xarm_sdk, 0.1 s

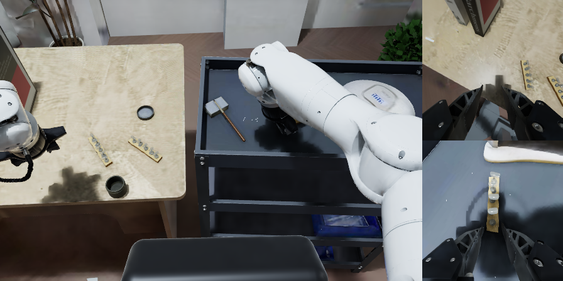R 579 -195 85, 16 -31 -94, -90 -45 -1, 32. L 459 392 133, 30 17 -94, 49 -87 0, 34. Camera 4 12 832, 58 -2 -82, -2 -100 1
right.set_servo_cartesian([579.0, -195.2, 84.7, -179.6, -20.2, -63.7])
right.set_gripper_position(351)
left.set_servo_cartesian([458.7, 391.9, 132.8, 180.0, -20.4, 29.1])
left.set_gripper_position(367)

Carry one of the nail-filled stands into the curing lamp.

right.set_servo_cartesian([577.6, -192.6, 91.5, -179.7, -20.2, -63.7])
right.set_gripper_position(356)
left.set_servo_cartesian([458.7, 391.8, 132.7, 180.0, -20.4, 29.1])
left.set_gripper_position(374)
